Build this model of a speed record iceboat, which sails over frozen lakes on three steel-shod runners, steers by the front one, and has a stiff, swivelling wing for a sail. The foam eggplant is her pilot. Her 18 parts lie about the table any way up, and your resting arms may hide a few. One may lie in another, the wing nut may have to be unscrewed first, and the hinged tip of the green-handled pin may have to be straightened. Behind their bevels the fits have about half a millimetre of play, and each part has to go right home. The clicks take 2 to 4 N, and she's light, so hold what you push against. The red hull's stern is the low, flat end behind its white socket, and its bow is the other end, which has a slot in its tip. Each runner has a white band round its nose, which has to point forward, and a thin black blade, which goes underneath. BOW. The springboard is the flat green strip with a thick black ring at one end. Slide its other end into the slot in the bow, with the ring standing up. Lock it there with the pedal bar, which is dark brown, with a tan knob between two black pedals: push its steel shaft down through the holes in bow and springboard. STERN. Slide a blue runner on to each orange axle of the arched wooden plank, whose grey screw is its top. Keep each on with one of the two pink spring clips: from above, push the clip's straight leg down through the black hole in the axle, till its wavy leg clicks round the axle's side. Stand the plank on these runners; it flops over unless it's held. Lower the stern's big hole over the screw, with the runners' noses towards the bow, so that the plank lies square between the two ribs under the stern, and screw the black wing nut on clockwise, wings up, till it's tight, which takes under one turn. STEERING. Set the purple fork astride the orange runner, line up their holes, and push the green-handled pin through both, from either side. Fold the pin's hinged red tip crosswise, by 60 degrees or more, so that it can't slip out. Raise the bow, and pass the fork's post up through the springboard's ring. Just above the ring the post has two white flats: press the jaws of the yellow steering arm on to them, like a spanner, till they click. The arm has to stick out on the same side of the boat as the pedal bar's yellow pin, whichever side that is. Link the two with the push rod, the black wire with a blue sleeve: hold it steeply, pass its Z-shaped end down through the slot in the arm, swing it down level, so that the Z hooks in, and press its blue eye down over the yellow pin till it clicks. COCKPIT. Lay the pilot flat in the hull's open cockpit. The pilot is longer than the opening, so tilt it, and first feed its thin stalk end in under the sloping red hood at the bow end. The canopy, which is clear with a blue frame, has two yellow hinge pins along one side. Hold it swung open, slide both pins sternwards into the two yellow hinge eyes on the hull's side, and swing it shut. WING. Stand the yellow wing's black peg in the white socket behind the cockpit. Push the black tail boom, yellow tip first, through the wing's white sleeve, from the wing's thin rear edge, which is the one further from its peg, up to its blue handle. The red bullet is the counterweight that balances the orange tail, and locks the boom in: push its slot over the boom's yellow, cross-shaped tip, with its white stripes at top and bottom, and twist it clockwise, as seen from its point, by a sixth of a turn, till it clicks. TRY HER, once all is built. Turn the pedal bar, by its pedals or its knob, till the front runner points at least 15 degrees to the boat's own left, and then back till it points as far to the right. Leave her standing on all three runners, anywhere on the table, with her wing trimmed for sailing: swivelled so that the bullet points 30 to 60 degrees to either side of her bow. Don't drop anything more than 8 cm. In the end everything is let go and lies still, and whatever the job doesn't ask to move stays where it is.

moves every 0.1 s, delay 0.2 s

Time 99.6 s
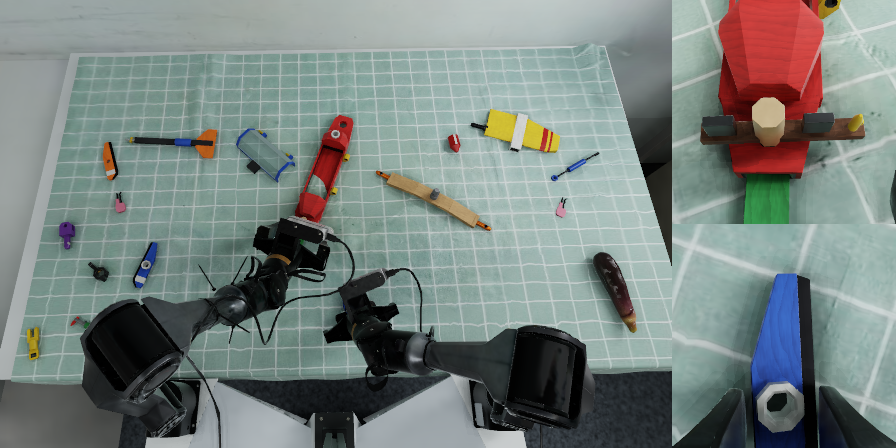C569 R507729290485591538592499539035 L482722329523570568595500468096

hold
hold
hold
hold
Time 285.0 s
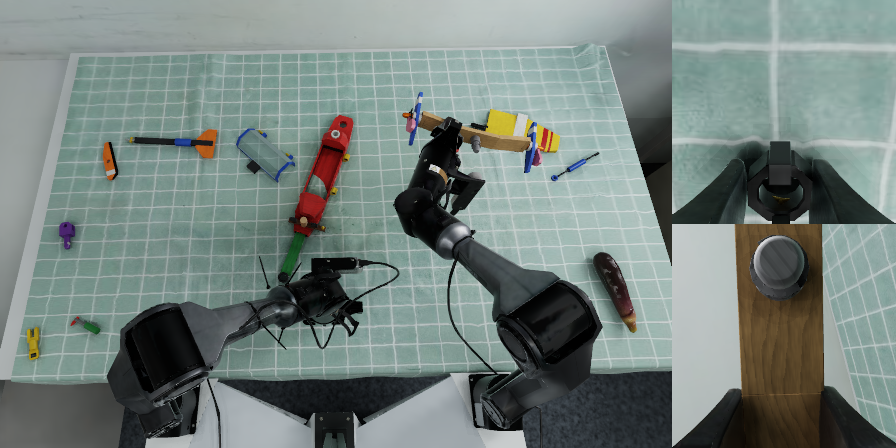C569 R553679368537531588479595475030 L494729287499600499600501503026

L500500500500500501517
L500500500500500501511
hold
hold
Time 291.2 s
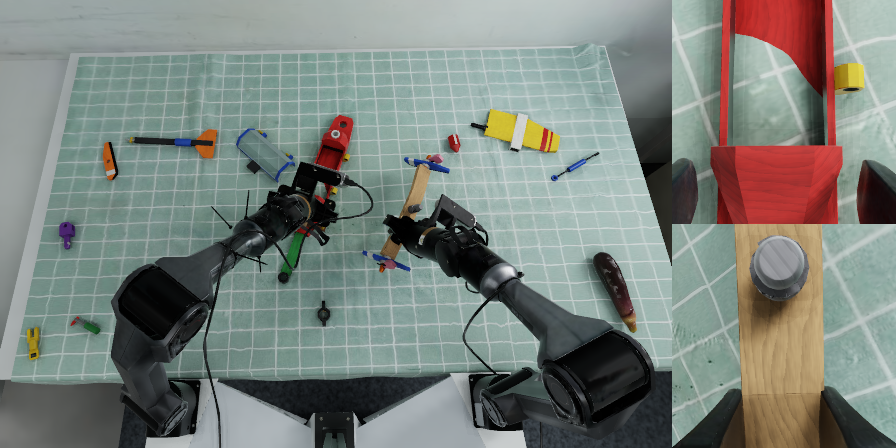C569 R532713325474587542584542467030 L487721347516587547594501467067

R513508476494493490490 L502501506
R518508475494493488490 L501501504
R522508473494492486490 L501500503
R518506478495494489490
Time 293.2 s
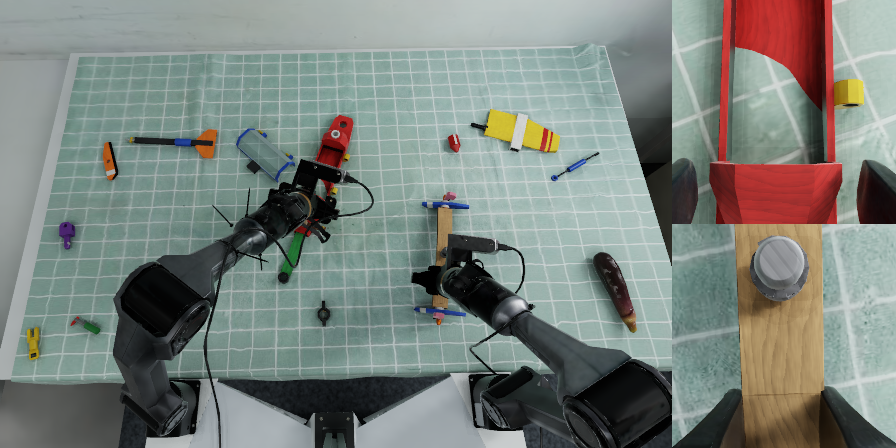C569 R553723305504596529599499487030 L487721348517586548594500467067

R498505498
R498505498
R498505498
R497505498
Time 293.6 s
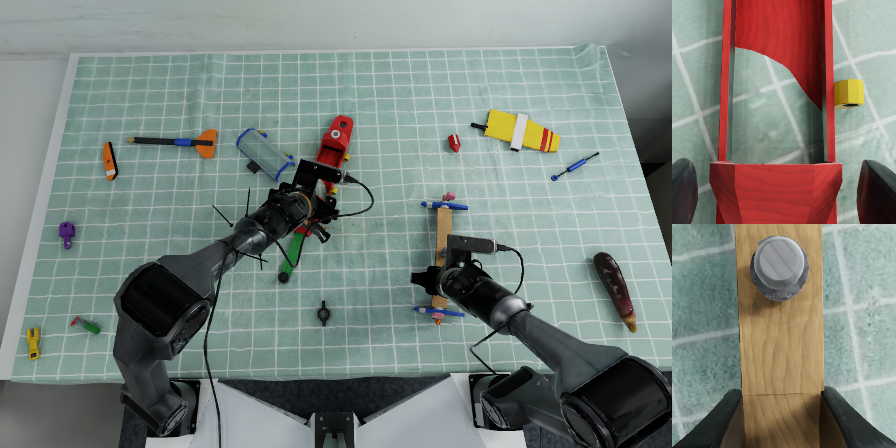C569 R553724306504596529599500487030 L487721348517586548594500467067

R498504498
R498502498
R499501499
hold
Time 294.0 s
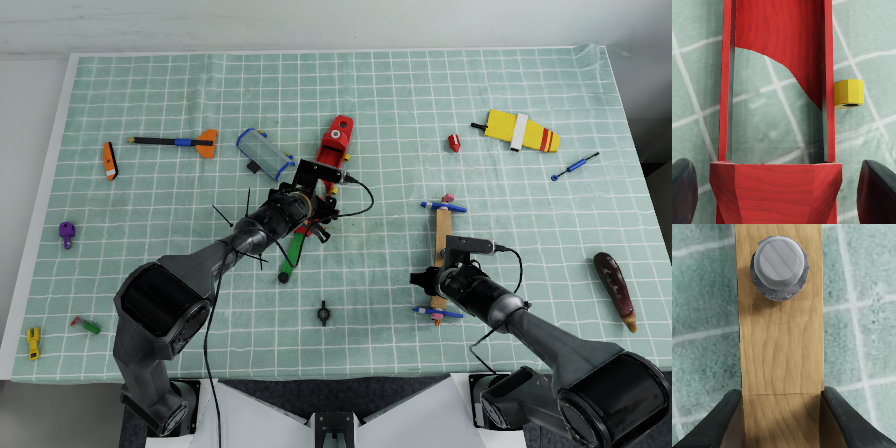C569 R552725305504596528599499487030 L487721348517586548594500467067

hold
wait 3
L501506504
L502511507
L501509506
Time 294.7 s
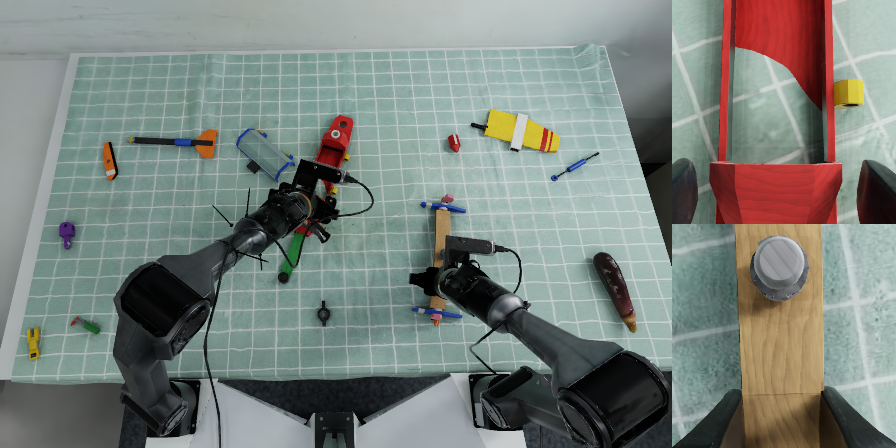C569 R552725305504596528599500487030 L487721348517586548594500467067

L501508506
L502507507
L502507508
L502507507
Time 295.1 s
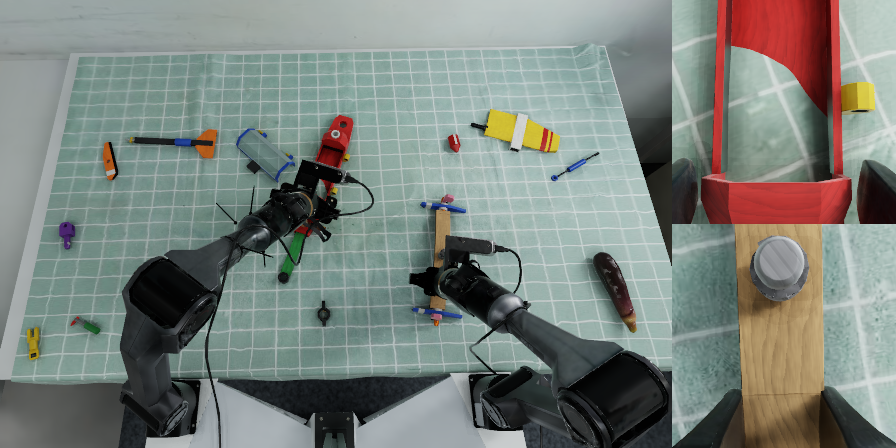C569 R552725305504596528599500487030 L488725350517587547594500467067

L501506506
L502506506
L502506506
L502505505
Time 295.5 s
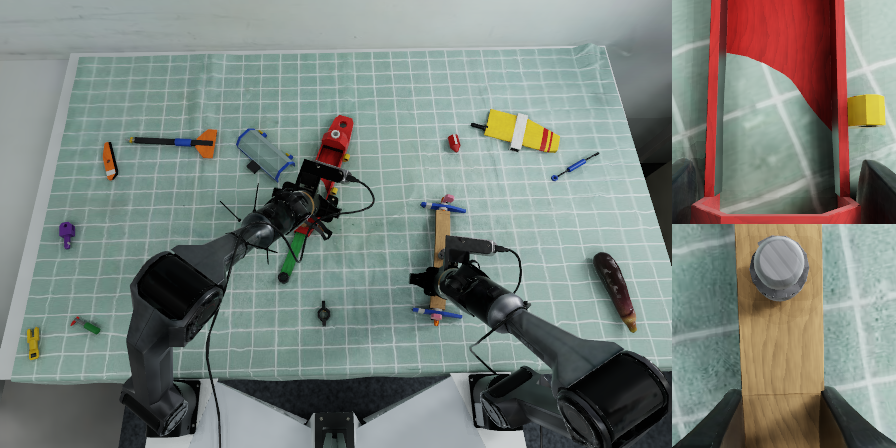C569 R552725305504596528599500487030 L488728352517587547594500467067

L501502503
hold
L500499502
hold
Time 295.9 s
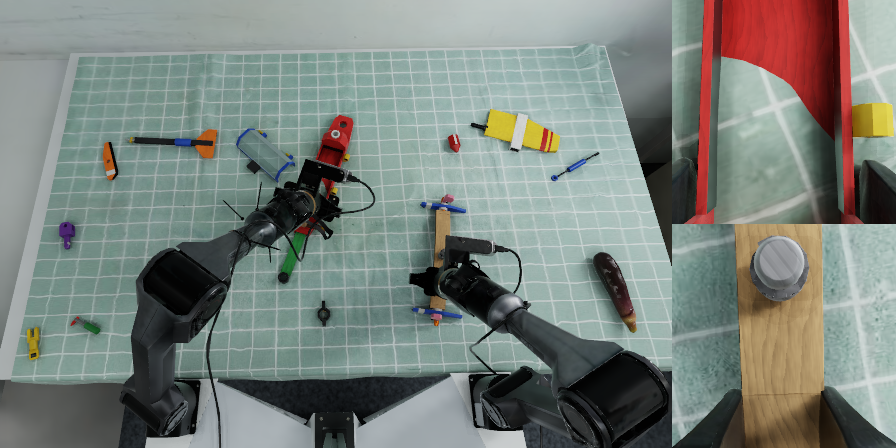C569 R552725305504596528599500487030 L489729353517587547594500467067

hold
hold
hold
L500500500500500500478
L500500500500500500478
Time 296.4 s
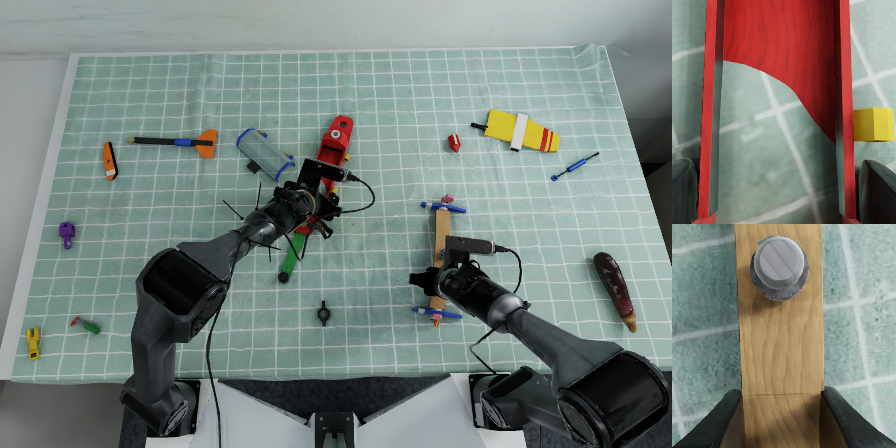C569 R552725305504596528599500487030 L489729353517586547594500467067

L500500500500500500488
L500500500500500500488
L500500500500500500488
hold
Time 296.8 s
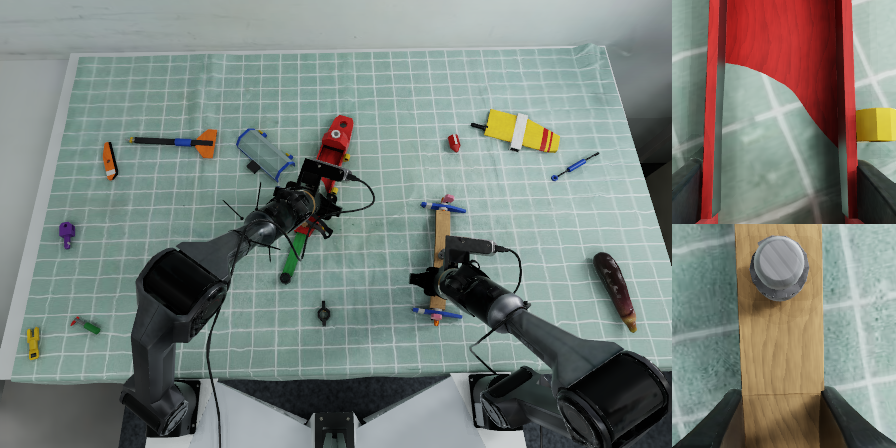C569 R552725305504596528599500487030 L489729353517586547594500467058

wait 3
L500496500
L500493500
L500489499
L500486500
L500487499
L500488499
L501489500
L501490501
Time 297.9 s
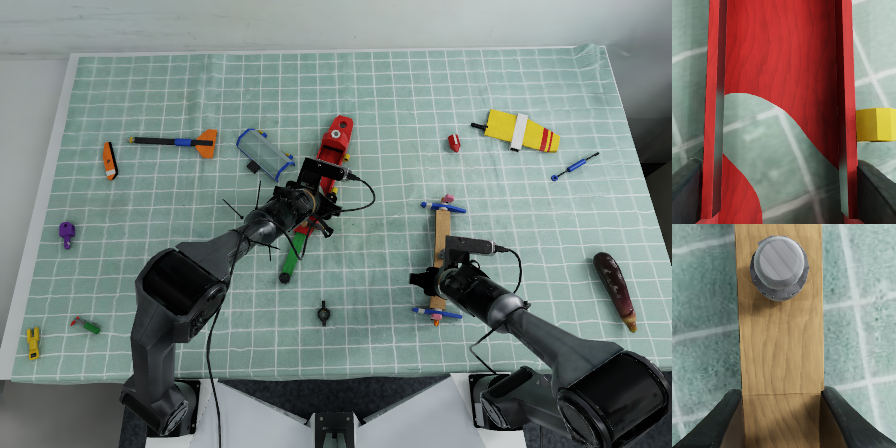C569 R552725305504596528599500487030 L488728353516587546594500467058

L501489501
L502490501
L502492501
L502495502
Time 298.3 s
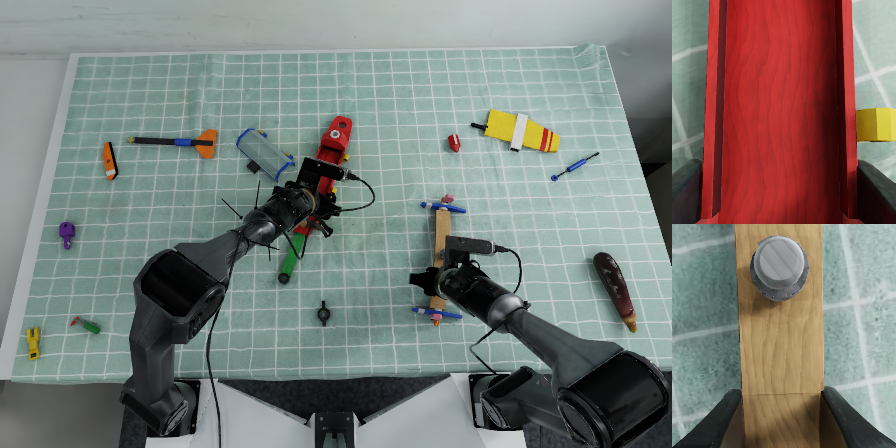C569 R552725305504596528599500487030 L488727352516587546595500467058

L501498501
hold
hold
hold
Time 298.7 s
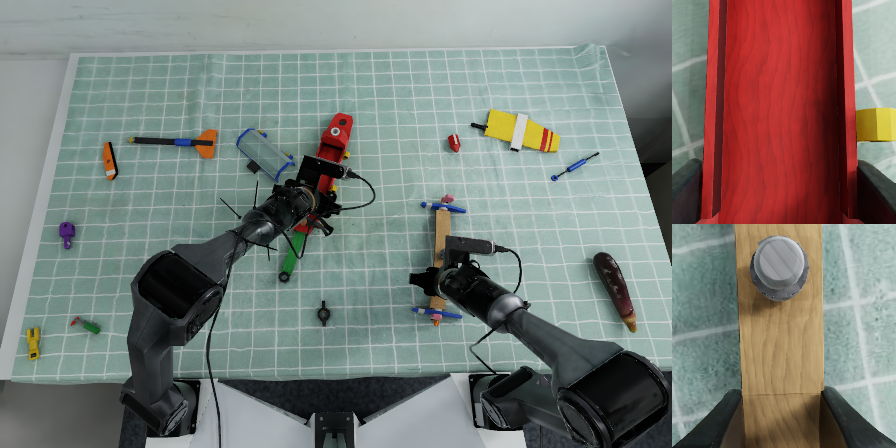C569 R552725305504596528599500487030 L488726353516587547594500467058

L500488498500504502490
L499477496499507504490
L500465490497513507490
L500459486496517509490
L502463482494521508490
L504469480493522507490
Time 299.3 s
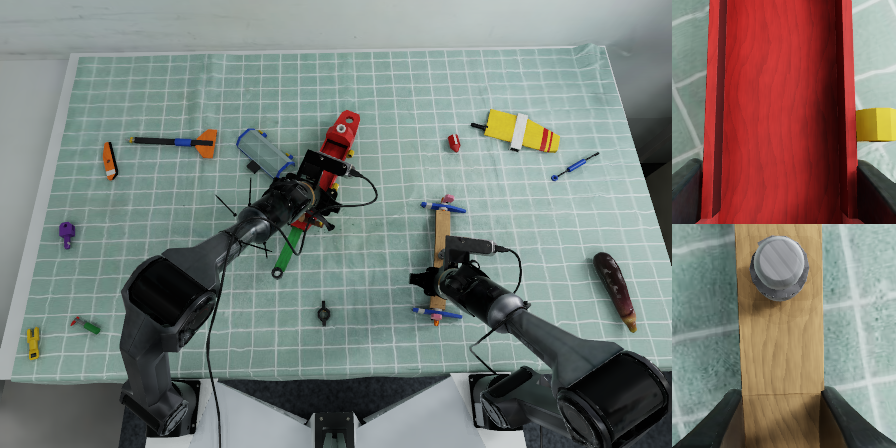C569 R552725305504596528599500487030 L489716351517588544590505456058

L506477479493523506490
L507481478494523504490
L508484479494524503490
L509486479495524502490
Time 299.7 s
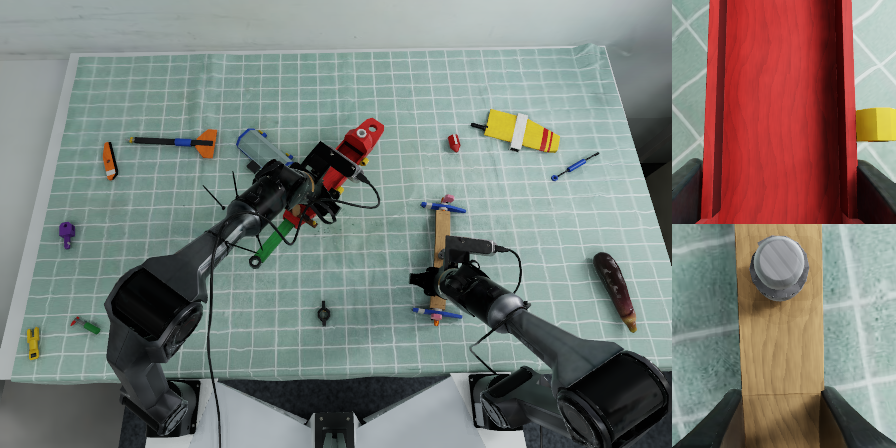C569 R552725305504596528599500487030 L491706346521592534577506436058

L510488480495524501490
L511490480496524500490
L512493480496524499490
L512495480496524498490
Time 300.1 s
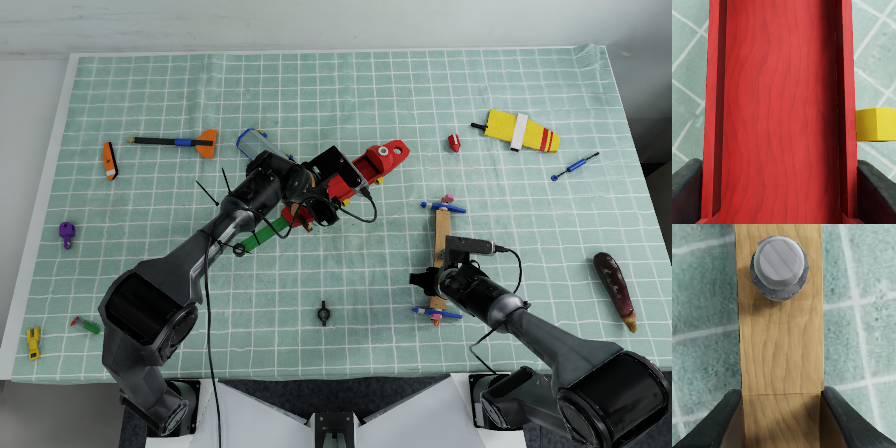C569 R552725305504596528599500487030 L494701340528593522554503416058

L512497480497524497490
L513500480497524496490
L514504480497524496490
L514507480497524495490
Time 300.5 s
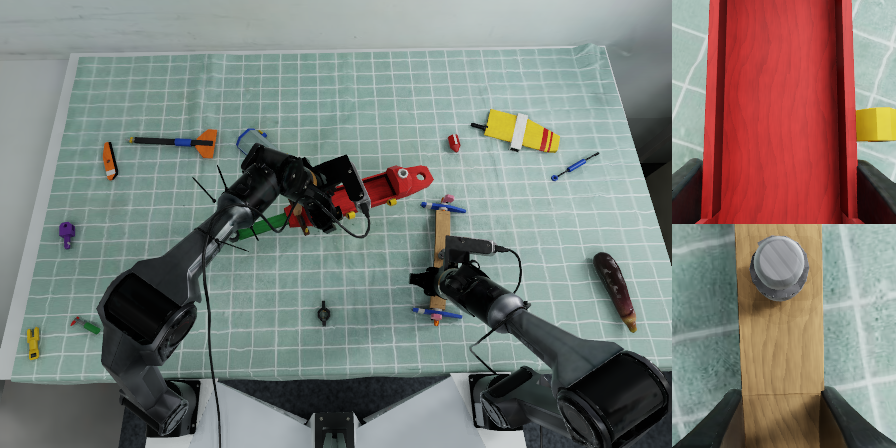C569 R552725305504596528599500487030 L498699335535593513533501405058

L514513480497524495490
L515520480496523494490
L512526481495519495490
L508529483495515497490
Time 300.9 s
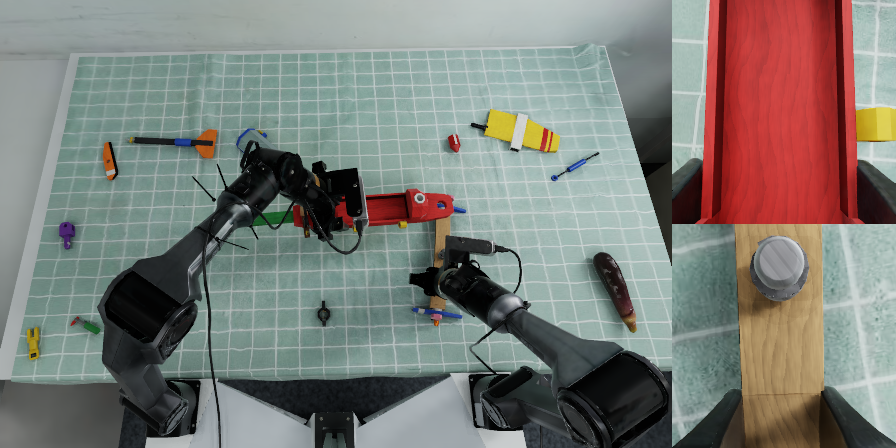C569 R552725305504596528599500487030 L504698330544590503503502400058

L505528485495511498490
L504524488495508498490
L503520490495506499490
L502518492495503499490
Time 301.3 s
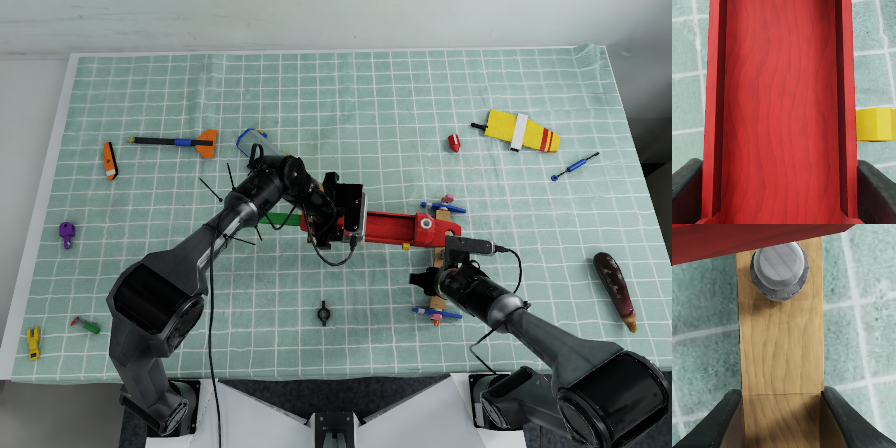C569 R552725305504596528599500487030 L506704326547588494487501401058

L501519493496502500490
L500520494495501500490
L500520494495501501490
L499518493495500501490
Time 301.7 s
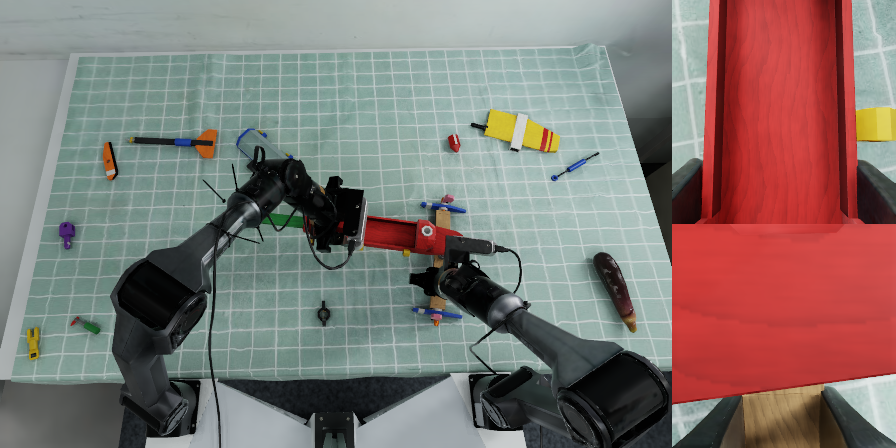C569 R552725305504596528599500487030 L507707326548587493484501401058

L499515493495500501490
L499513493495500501490
L500511493495500500490
L499511493495500500490
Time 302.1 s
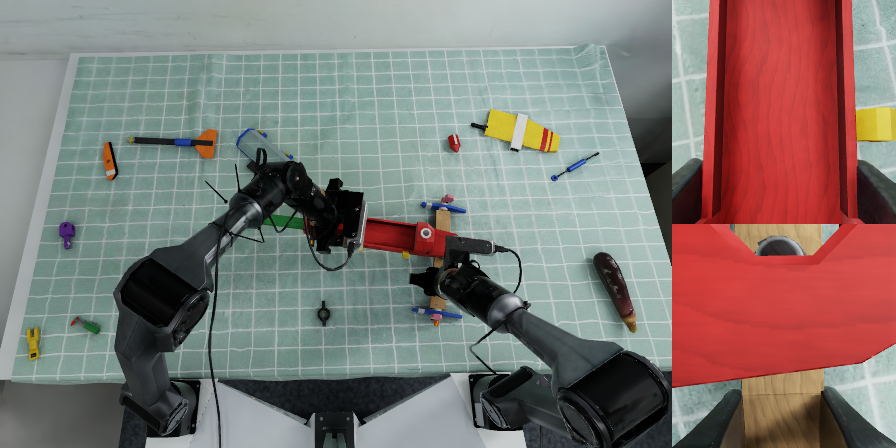C569 R552725305504596528599500487030 L507709326548587493483501401058

L499511493495500501490
L499511493495500501490
L499509494496500501490
L499506496497500501490
